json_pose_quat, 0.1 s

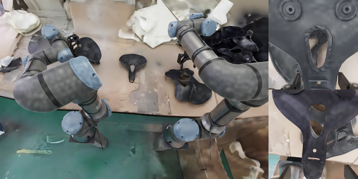R 403 -362 198, -51 -10 -85, 20 -98 0, 87. L 486 421 163, 31 -2 -95, -79 -57 -25, 66. Camera -172 -22 959, 46 1 -89, 6 -100 2
{"right": {"position": [0.403, -0.362, 0.198], "rotation": [0.025, 0.958, 0.096, -0.270], "gripper": 0.087}, "left": {"position": [0.486, 0.421, 0.163], "rotation": [0.064, -0.873, 0.462, -0.145], "gripper": 0.066}}

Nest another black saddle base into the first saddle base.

{"right": {"rotation": [0.025, 0.958, 0.097, -0.270]}, "left": {"position": [0.491, 0.403, 0.160], "rotation": [0.059, -0.883, 0.442, -0.145], "gripper": 0.026}}
